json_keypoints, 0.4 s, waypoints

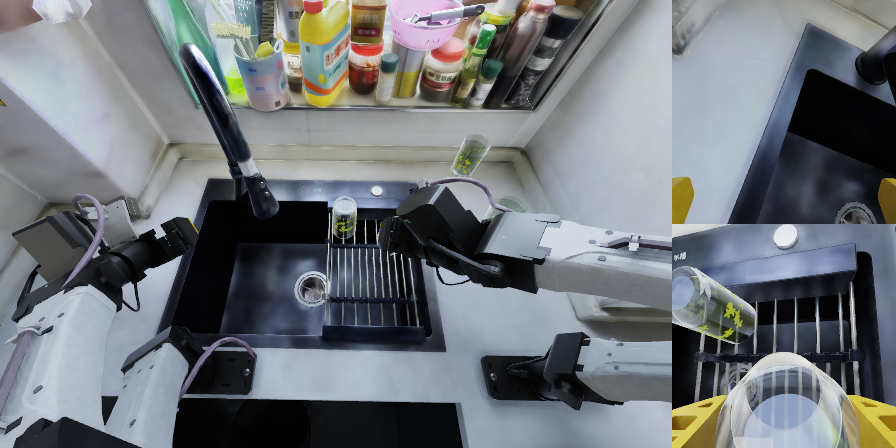R 247 -69 104, 60 22 -77, 2 -97 -26, 55. L 232 407 99, 76 4 -65, 30 -91 29, 93. Camera -20 59 584, 51 1 -86, 2 -100 0
{"right": {"points": [174.7, -94.7, 196.3, 246.2, -32.4, 113.7, 247.8, -105.3, 94.4]}, "left": {"points": [140.8, 402.4, 177.8, 248.4, 355.7, 115.8, 214.8, 458.5, 83.0]}}

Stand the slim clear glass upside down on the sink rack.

{"right": {"points": [181.4, -87.3, 186.0, 253.2, -40.0, 97.3, 254.1, -97.9, 86.7]}, "left": {"points": [144.6, 449.2, 175.0, 247.6, 404.2, 104.2, 218.2, 512.5, 84.3]}}
